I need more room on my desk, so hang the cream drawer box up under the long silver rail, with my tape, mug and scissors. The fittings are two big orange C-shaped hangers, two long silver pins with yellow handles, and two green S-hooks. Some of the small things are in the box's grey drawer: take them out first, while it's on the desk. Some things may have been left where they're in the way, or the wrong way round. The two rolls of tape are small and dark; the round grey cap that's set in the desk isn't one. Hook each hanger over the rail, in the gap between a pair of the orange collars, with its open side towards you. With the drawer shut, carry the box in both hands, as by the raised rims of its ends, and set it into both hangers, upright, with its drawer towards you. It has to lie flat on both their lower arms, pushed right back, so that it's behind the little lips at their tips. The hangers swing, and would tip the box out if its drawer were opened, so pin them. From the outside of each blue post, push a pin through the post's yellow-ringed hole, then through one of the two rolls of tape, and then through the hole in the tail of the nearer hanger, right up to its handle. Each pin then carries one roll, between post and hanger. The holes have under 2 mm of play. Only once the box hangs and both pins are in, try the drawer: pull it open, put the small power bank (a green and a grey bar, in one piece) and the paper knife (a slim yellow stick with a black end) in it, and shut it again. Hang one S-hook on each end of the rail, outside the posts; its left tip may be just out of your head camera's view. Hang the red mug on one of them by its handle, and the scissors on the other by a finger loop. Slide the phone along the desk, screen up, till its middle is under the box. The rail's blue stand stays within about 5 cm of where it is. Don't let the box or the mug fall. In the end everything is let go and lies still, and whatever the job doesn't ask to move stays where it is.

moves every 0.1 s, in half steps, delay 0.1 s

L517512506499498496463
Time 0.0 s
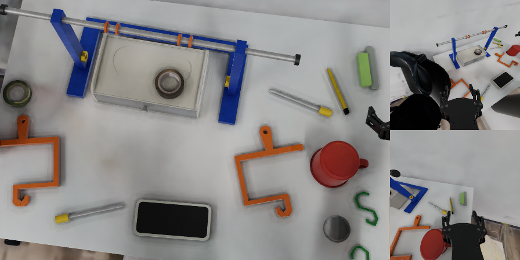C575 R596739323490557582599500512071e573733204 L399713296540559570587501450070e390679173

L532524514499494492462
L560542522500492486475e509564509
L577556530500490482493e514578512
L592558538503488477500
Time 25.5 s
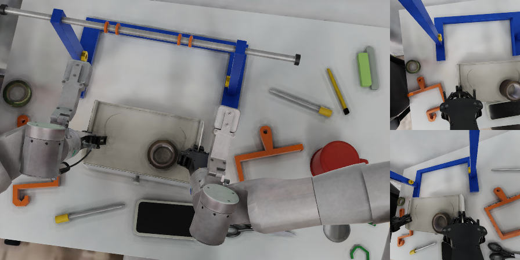C575 R500755306491580559595524482005e582679273 L443755313505594534598501482003e375678249

R499498494e484468514 L505500491
R499498494 L505500491
R499498492 L505500491
R499500492 L505502489
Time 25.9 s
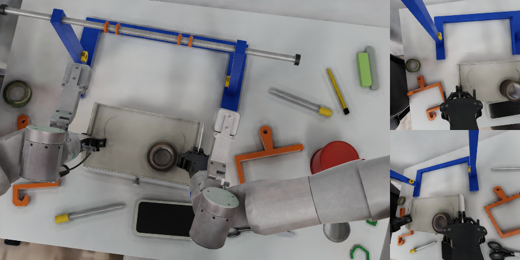C575 R500755305491580560595525482005e580675275 L443755312505594534598501482003e374678248

R499500494e489482508 L505502491
Re489482508 L505502495
L505502495
L505502495
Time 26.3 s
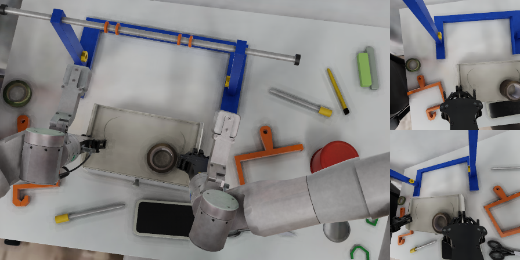C575 R500755304491579560595525482005e579673276 L442755311505594534598501482003e374677247

L505502495
L505502495
L505502495
L505502495
L505502495
L505502495
L505502495
L505502495
L505502495
L505502495
R500500498500500500515 L505502495500500498517
R500500498500500500515 L505502495500500498517
R500500500500500500512 L503500495498502498513
R505500505 L499504496
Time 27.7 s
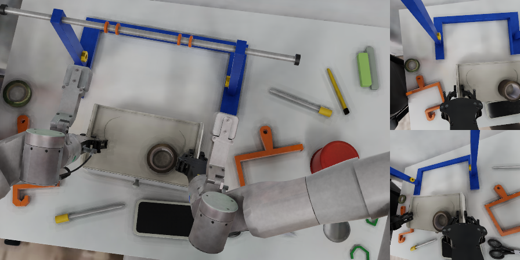C575 R499755303490580560595525483017e578673276 L443755311506594535598500481016e374677247

R505498505 L499504496
R505498505 L499504496
R505498505 L499504496
R508486497 L497490490
R508474487 L496476486
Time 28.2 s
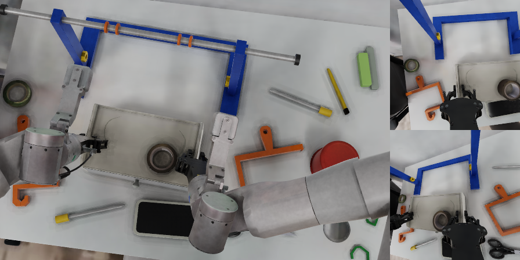C575 R499754302490580559595525483019e578673276 L444755310507594534598500481018e374677247

R508462487 L495458491
R509456491e499462504 L495450495
R516466502504498497518e514460498 L489458506506496501507
R524478515505490495518 L480468515510494503507
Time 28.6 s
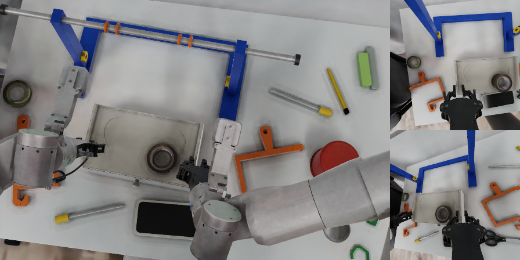C575 R500748298490580559596524484022e580668276 L443748308507594533598499481021e373674245

R550498525503482495511 L468484529517488504505
R567506533501476494500 L455494541523484507500
R597514545503468490500 L438512549529476508500
R613516555505460489500 L425522559536472509500
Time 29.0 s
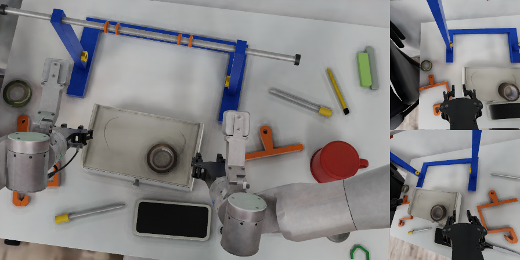C575 R507749301480580556598521504036e592663269 L436745316500588548600505492026e372672242

R634520560504458487500e617472395 L415540560538470513500
R637518568506456487500e598484394 L414550562538466513500
R643522567504460487500 L423564555534470509500
R641520567506458485500 L430566552532474510500
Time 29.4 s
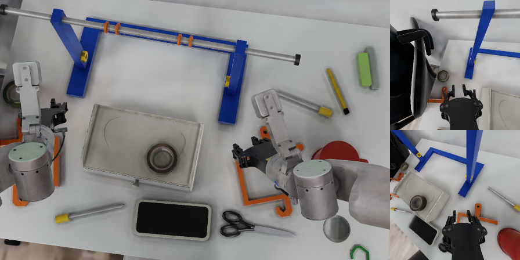C575 R528754309465581546589515542036e612657252 L419751331480569570598511517026e373676242

R639518570506456485500 L441564538523478509500
R637520568506456485500e520516469 L452558533519482507500e520564515
R632520565506458485500e512528486 L463544525515486506500e517556508
R623526556503462490500 L474540514508488503500
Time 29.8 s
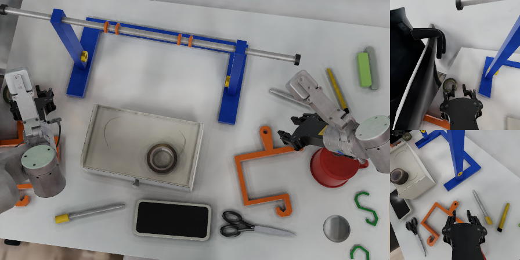C575 R551758319456584533567506574036e616656245 L408761340466553578594512533026e376686247

R604522548503468490500 L487520508504494501500
R589518544505472489500 L494504503
R567514533505478491500e492528515 L496498501
R554512527503486492500e495530509 L496498501
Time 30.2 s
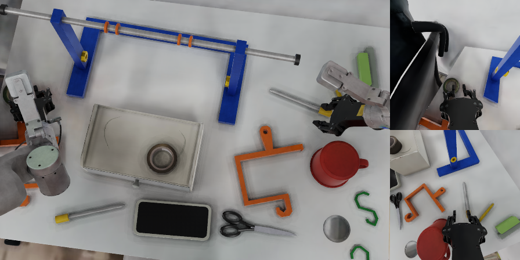C575 R569762327454586522545502589036e614659249 L406765341463551578592511537026e378691248

R528506516 L496498501
R517504510 L496498501
R509498507
R509498507
